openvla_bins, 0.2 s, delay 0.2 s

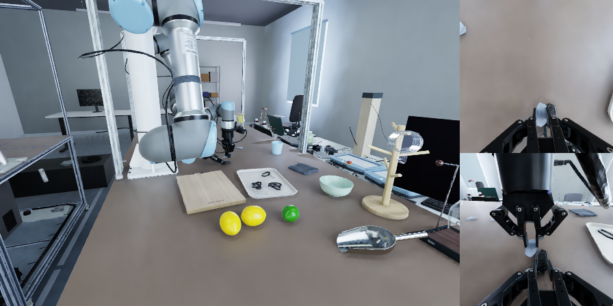R -44 52 1303, 72 42 55, 48 27 -84, 29. L -12 14 1339, 0 95 30, 47 27 -84, 25. Camera 464, 0 -95 -31

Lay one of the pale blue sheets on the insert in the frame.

128 128 128 128 128 128 0 127 131 124 128 126 127 0
